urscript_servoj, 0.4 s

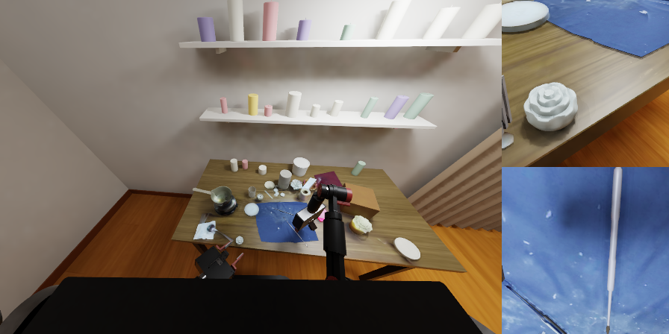R joints 121 -110 -73 -82 -27 107 135, 419 -252 74, 0 0 -100, -52 85 0, 70. L joints -46 -89 130 -105 27 1 0, 311 80 67, 69 -63 -35, -67 -74 0, 70. Torso joints 617. Base. Camera 106 -2 784, 73 2 -69, 1 -100 -1
servoj([2.1111, -1.9284, -1.2719, -1.4363, -0.4756, 1.8666, 2.3509]) # right
rq_move(0) # right
servoj([-0.8093, -1.5509, 2.2771, -1.8284, 0.4681, 0.0188, 0.0086]) # left
rq_move(0) # left
set_torso([0.617])
set_base([0.000, 0.000, 0.0000])

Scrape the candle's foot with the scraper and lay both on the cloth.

set_base([0.019, 0.006, 0.0051])
